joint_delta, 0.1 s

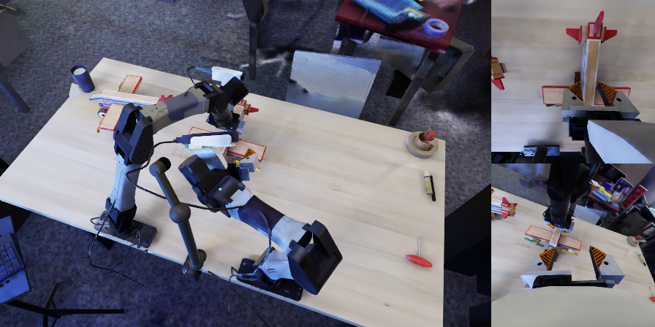R joints 68 65 52 -32 55 22, 249 -39 229, 91 5 -41, 19 -94 29, 95. L joints -30 117 105 -60 -9 -29, 420 38 119, 33 0 -94, 0 -100 0, 50. Camera -246 -248 1037, 51 17 -85, 32 -95 0

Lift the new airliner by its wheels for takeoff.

R500500500500500500501 L490474594376497490501
